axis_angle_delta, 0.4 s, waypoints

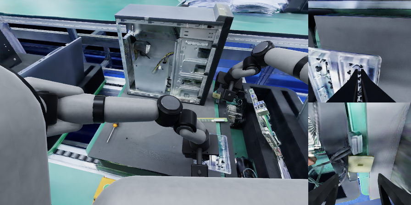R 620 -250 37, 27 8 -96, 29 94 16, 53. L 295 -100 18, -5 -27 -96, 18 94 -28, 4. Base. Camera 61 55 507, 71 1 -70, 2 -100 0

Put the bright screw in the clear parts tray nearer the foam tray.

right position: 0.1 0.0 0.0; rotation: -0.61 -0.14 -0.78 0.7
left position: 0.0 -0.3 0.1; rotation: 0.00 -0.09 -1.00 0.3; gripper: 0.0
base: 0.0 0.0 0.0
